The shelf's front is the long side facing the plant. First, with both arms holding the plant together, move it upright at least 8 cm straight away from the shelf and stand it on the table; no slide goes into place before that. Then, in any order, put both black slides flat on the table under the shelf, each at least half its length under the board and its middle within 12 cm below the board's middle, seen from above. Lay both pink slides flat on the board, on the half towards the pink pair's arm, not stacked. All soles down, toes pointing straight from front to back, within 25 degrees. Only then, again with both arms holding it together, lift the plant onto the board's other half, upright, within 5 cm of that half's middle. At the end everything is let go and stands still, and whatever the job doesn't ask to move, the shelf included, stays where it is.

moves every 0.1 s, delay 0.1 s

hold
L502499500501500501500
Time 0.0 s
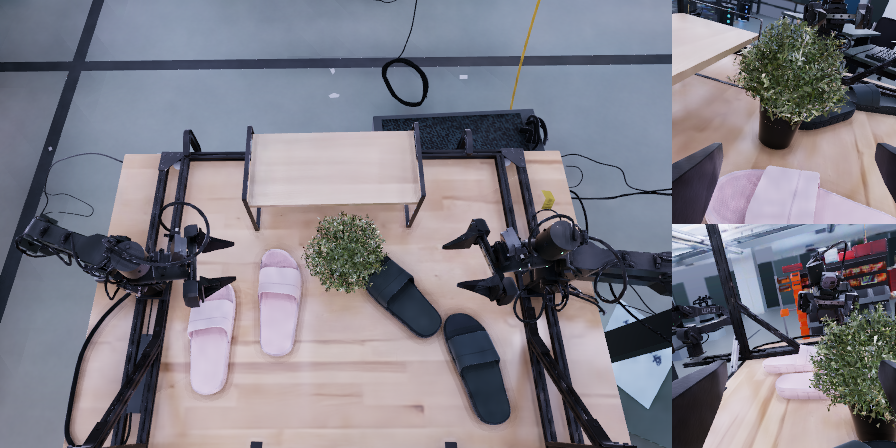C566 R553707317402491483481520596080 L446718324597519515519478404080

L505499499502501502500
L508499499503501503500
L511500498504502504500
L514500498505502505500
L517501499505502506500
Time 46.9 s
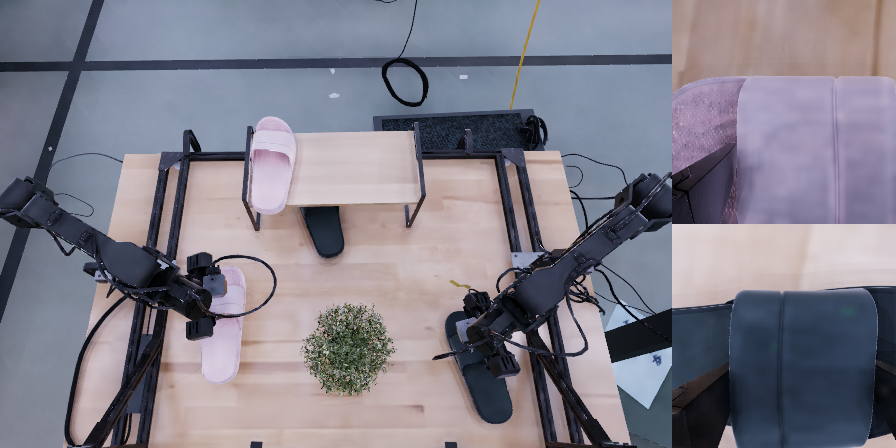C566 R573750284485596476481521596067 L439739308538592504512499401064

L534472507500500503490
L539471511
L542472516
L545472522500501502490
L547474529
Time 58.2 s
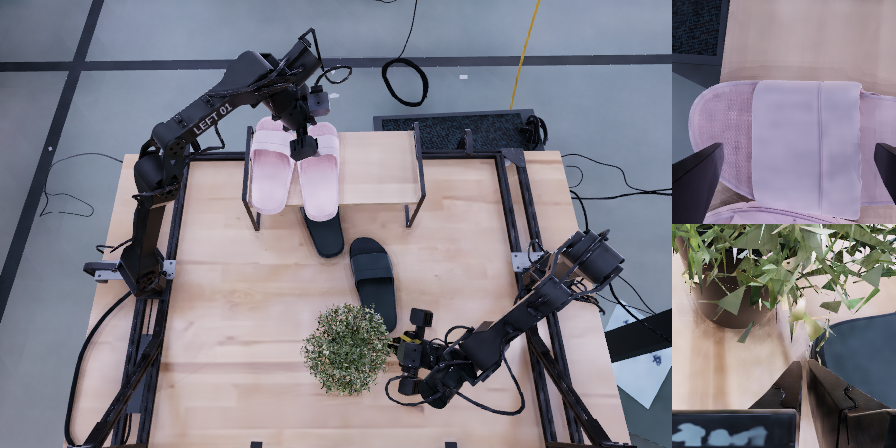C566 R524754289427561532519472594002 L489708390541591503511499401079

R499515505
R499513504
R499510508
R499506512
R498504514
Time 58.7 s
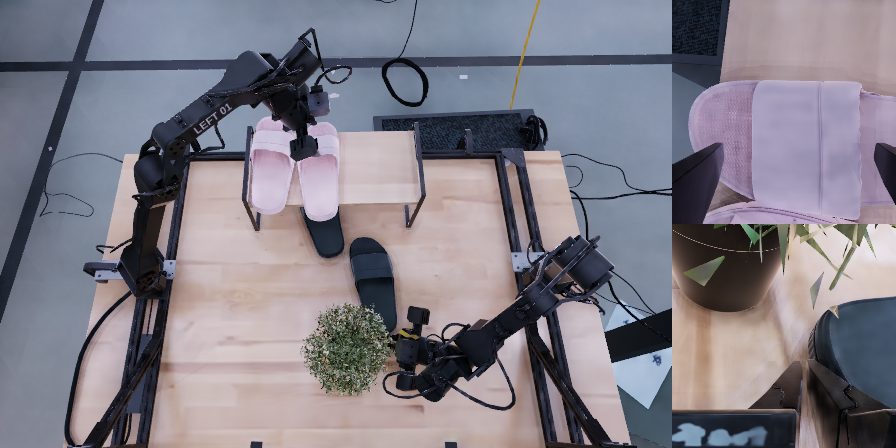C566 R524760293428561532519472594002 L489708390541591503511499401079

R498503513
R498502514
R499501514
R499500515
R498500515
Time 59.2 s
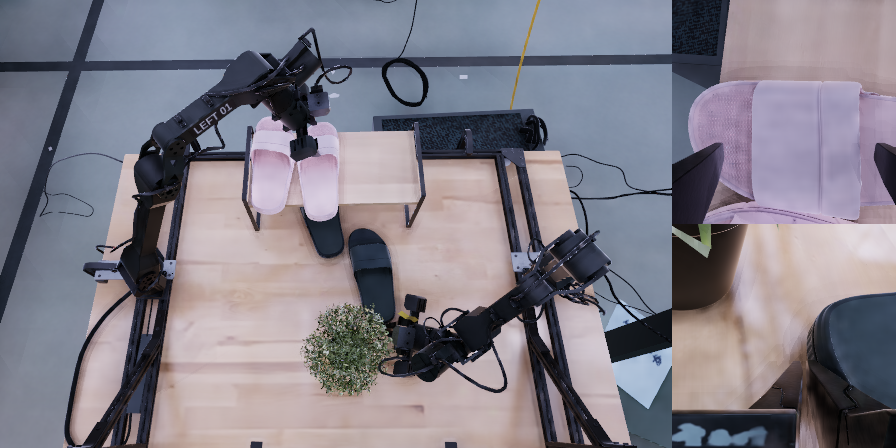C566 R523761299428561532519472594002 L489708390541591503511499401079

R498500514
R498500514
R498500515
R498500514
R498500515
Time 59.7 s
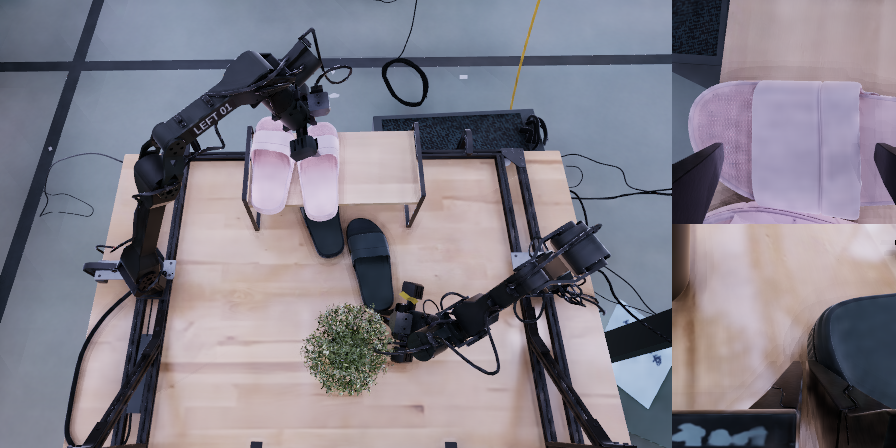C566 R522761306428561532518472594002 L489708390541591503511499401079

R498500515
R498499515
R498500514501501500500
R498500514
R498500515
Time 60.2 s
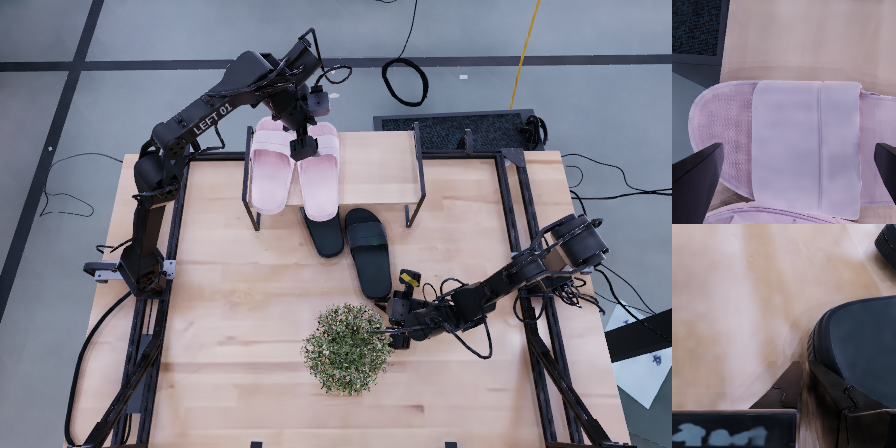C566 R521760314428561533519472594002 L489708390541591503511499401079

R499501515
R498500515
R498500514
R498500515
R499500515
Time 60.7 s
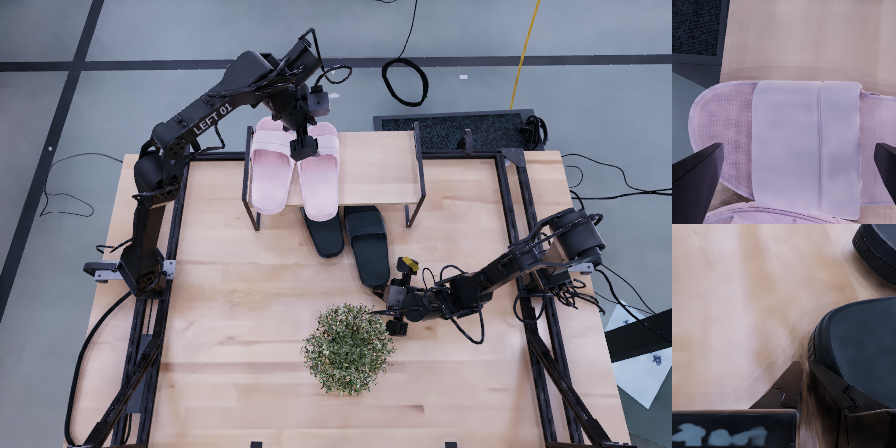C566 R520761321428561533519472594002 L489708390541591503511499401079

R498500514
R498499514
R498499515
R498500515
R498500515
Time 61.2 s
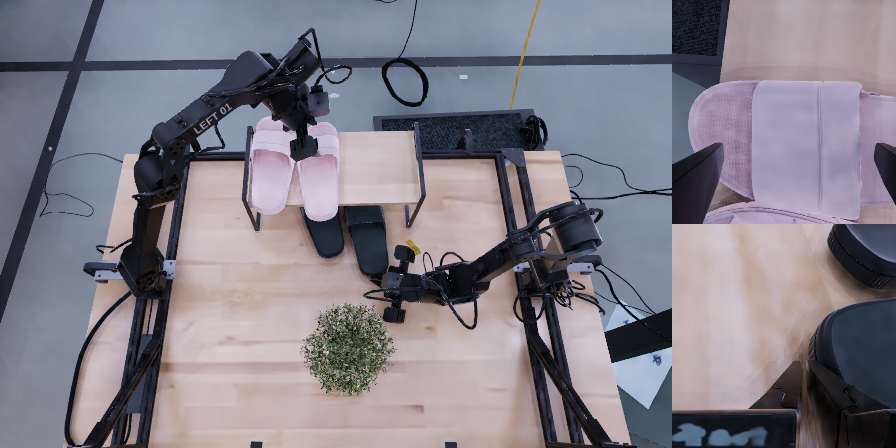C566 R519760328428561533519473594002 L489708390541591503511499401079

R498500515
R498500515
R498500515
R498500514
R498500514501499500500
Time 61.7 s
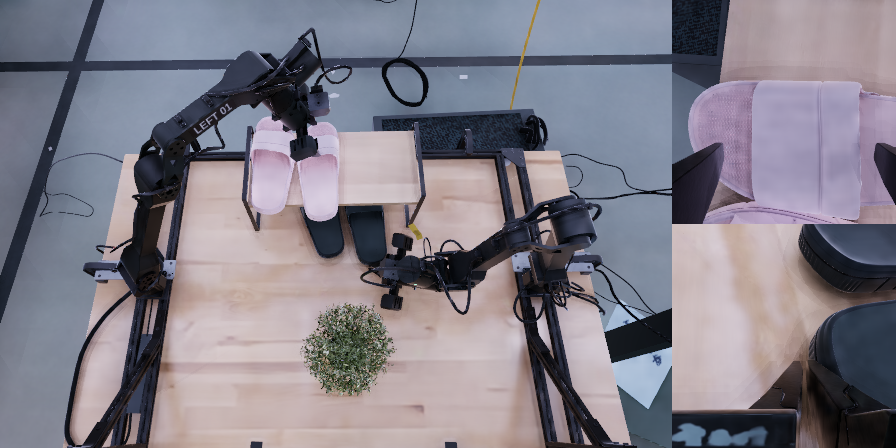C566 R518761335428562533519473594002 L489708390541591503511499401079

R498500514
R498500515
R498500511
R498499511
R498499512
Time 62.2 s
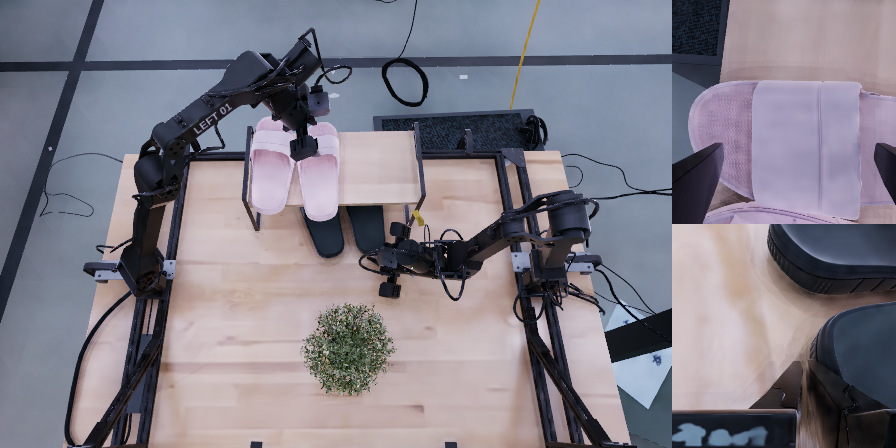C566 R517761342428561532519472594002 L489708390541591503511499401079

R499496507
R500492499
R501486494
R501483492
R501480491
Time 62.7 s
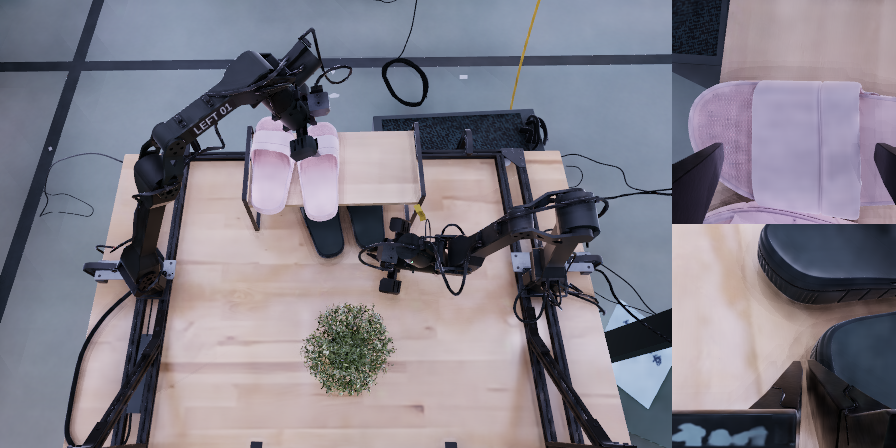C566 R517757342428561532518472594002 L489708390541591503511499401079

R501479490
R501480492500501501540
R501482495500501501540
R501490498500500500540
R500497499500500500540
